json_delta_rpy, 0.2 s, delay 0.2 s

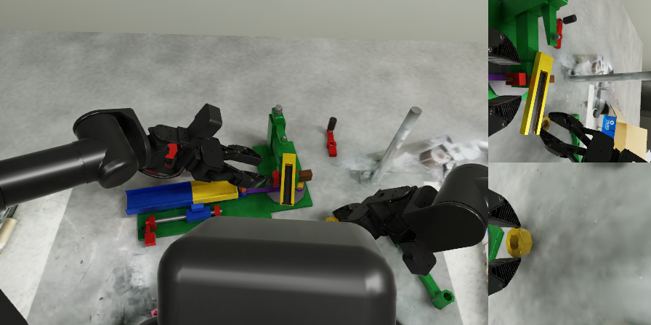R 397 -169 35, 36 39 -85, -73 68 0, 37. L 474 6 124, 18 -83 -52, -98 -21 0, 40. Camera -20 18 833, 59 2 -81, 4 -100 0

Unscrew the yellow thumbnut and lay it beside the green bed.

{"right": {"position": {"x": 0.9, "y": 0.0, "z": -9.7}, "rotation": {"roll": 0.1, "pitch": -0.2, "yaw": 0.0}, "grip": 0.26}}
